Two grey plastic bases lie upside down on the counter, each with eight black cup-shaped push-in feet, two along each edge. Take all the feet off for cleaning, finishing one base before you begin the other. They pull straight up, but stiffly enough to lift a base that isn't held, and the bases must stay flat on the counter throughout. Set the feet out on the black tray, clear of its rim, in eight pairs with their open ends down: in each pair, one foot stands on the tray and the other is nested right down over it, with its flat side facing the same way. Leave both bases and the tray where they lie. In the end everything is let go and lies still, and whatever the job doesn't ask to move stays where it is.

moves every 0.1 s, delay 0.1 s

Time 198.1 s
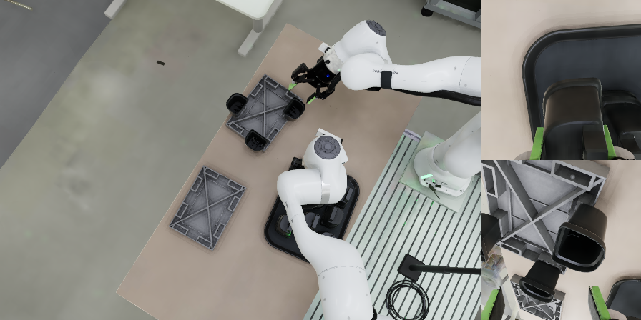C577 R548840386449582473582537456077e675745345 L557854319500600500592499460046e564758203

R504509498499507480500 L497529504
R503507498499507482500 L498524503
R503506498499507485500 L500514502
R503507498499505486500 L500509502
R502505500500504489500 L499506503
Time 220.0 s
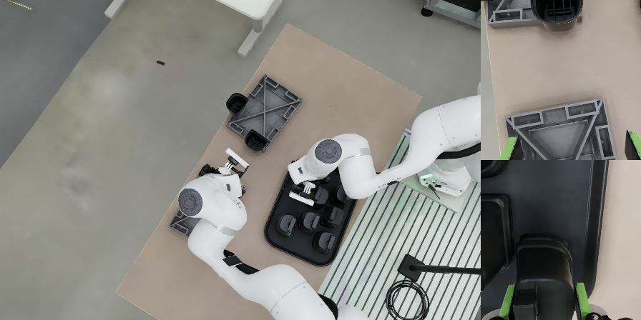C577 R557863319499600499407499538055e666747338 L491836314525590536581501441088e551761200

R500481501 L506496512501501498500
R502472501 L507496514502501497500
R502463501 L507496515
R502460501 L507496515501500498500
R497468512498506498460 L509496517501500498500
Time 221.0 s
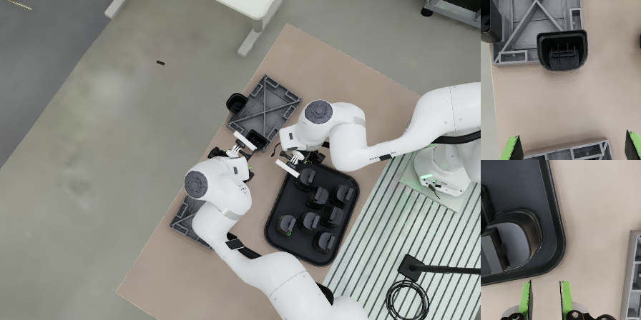C577 R550844335503599487422510562022e664748341 L499834329530587539580499440088e549766206

R470502552488527493483 L512509522
R468502551488528493491 L512511522500499501500
R467501549489527493500 L513514522
R468501547489526493500 L514515522499499502500
R469499539490523494500 L512517521498500503500
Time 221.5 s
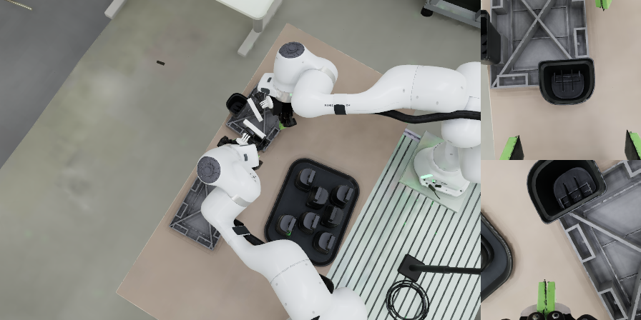C577 R534846362502594465465533588001e645757348 L506840339529588538581499441088e549770212

R471497536491521494500 L511517521498500503500
R477496527494517495500 L509514517498499502500
R481495521495513496500 L507512514498499502500
R491496509498506498500 L503506507
R497496503 L500502503
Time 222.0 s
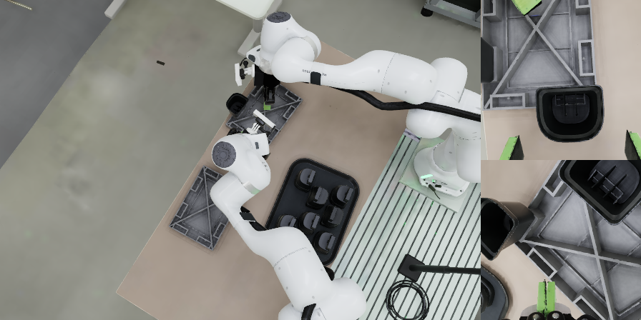C577 R522847377497588454497546589001e632768357 L511847347525590536581501441088e550775218

R501497498 L498500500
R502497499
R502497500
R502497500
R501498499
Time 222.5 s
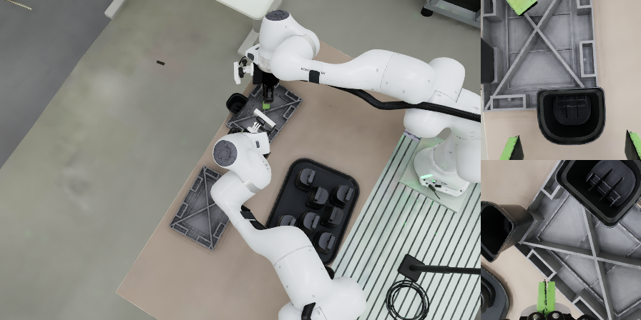C577 R521846377497588453497546588001e631769357 L511847348525590536581501441088e550776218

hold
hold
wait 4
R500506501499501500500 L501506502
R500512501 L502512505
R499523500 L504521509
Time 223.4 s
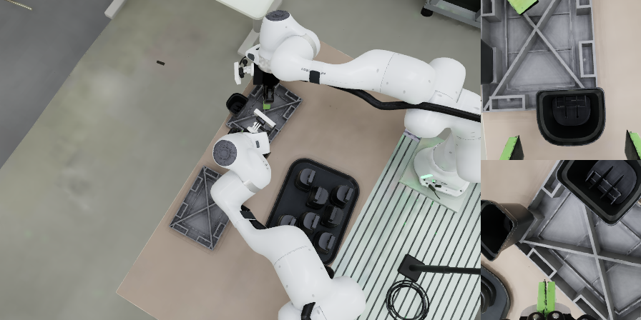C577 R522847377497588453498547588001e631769357 L511848348525590535581500441088e550777219

R498530500 L506524511
R498536499 L506523510
R498538500 L506520509
R498533500 L504515507
R498528500 L503512506
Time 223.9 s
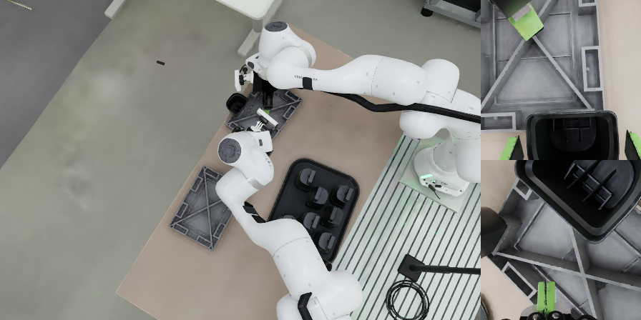C577 R522863377497588453498547588001e628772357 L514860353525590535581500441088e550781223

R498519500 L501506503
R498514500 L500503501
R498509500
R499507500
R499508500
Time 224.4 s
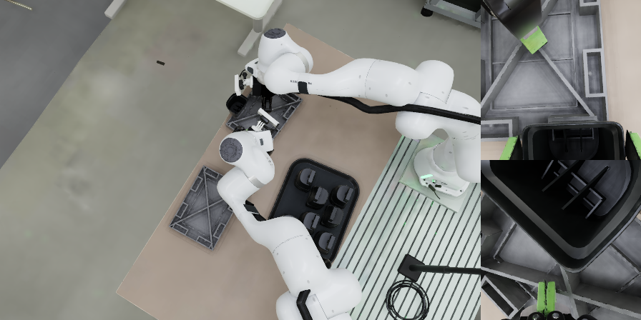C577 R522872377497588453498547588001e626775358 L515862354525590535581500441088e550783224

R500509501
R500511501 L500500500500501500460
R501514502 L500500500500501500460
R501514501 L500500500500500500460
R501514501 L500500501500500500460
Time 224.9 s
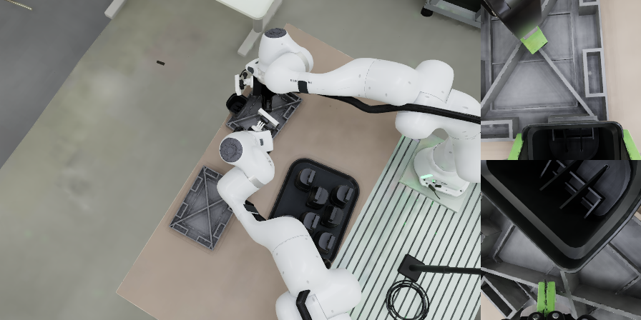C577 R522872377496588452498548588001e626775358 L515862354525590535581501441076e549783224

R501514501 L500500501500500500460
R501514501 L500500501500500500460
R501514501
R501514501
R501514501
R501514501
R501514501 L500498501
R501514501 L500496501
R500514501 L500494501
R501514501 L500492501
R501514502 L500490501
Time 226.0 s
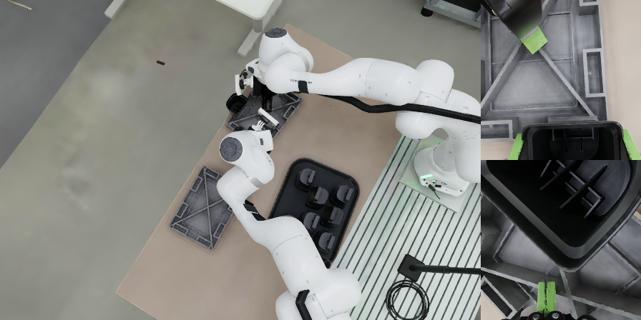C577 R522872377496588452498548588000e627774358 L515862354525590535581500441076e549783224

R501514501 L500487500
R500514501 L500485500
R501514501 L500485499
R501514502 L500480499
R501514502 L500475498
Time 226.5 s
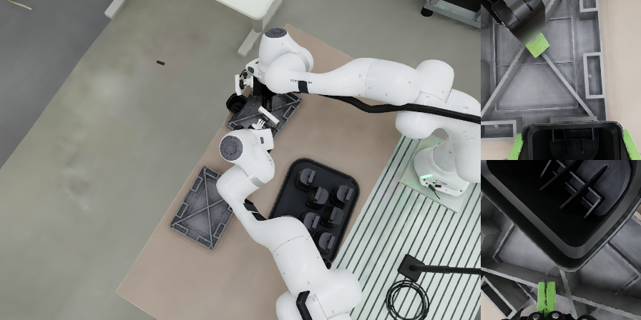C577 R522872377496588452498548588000e627774358 L515858354525590536581501441076e550782224

R500506501 L501472496
R498498500 L500470497
R499486500 L499467495504500497490
R499475500 L498467492509501495490
R500466496494502502540 L496472488515501491490
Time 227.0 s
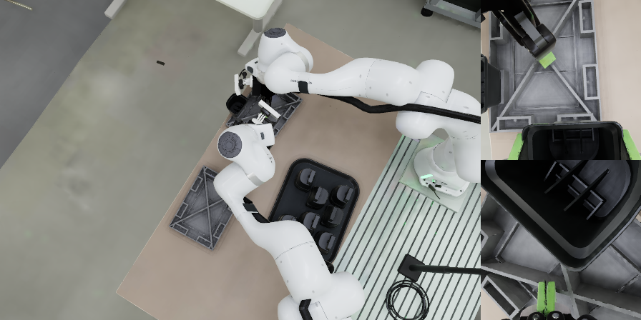C577 R521869377496588453498547588001e627774358 L515842354527588539581502441076e550778220

R499466494488504504540 L496474486518500489490
R498468491481505507540 L497475485522500488490
R498466488478505508540 L497476483525501487490
R497464483474507510540 L496477482527501486490
R496464481471508510540 L494478482528501485490
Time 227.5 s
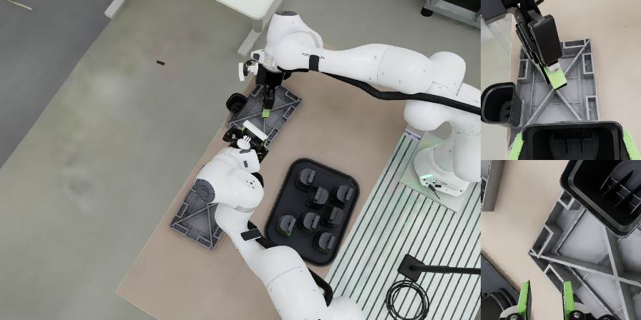C577 R520850372484571431499570572034e632770363 L512828348542560567581507442076e546767205

R496466480469508511532 L494479482528500485490
R495466480469508512524 L496480482528500485490
R493467477470509512515 L496483483527500486490
R493468475471509511507 L495484484526500487490
R491471475473508510500 L494486486523500488490
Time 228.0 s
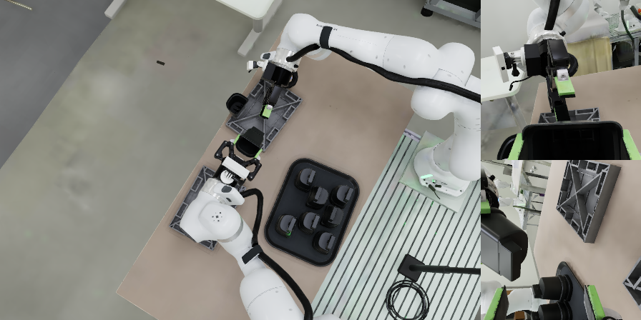C577 R518832362463520409491596525070e637768369 L508818340552509585584512447076e539767195

R491473476476507509500 L495487486521500489490
R489478475481505507500 L497490490517500491490
R488482475485505506500 L498493492514500493490
R486487474492503503500 L499496496507500497490
R485493475497501501500 L500497498
